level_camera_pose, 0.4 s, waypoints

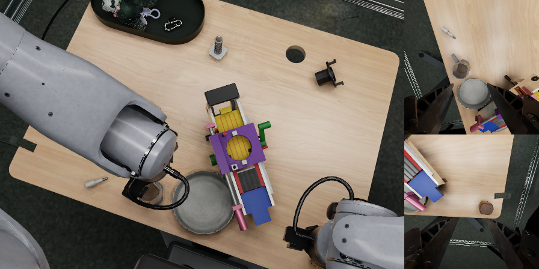R 209 812 19, 2 100 -2, 95 -2 -30, 60. L -85 803 158, 1 100 0, 52 0 85, 66. Camera 937, 0 96 29, 100 0 0
R552703255502600498595498470060 L479701290501600500552500585066

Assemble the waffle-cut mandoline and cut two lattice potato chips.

R561709251500600499591499458061 L473707286499600500543500590067
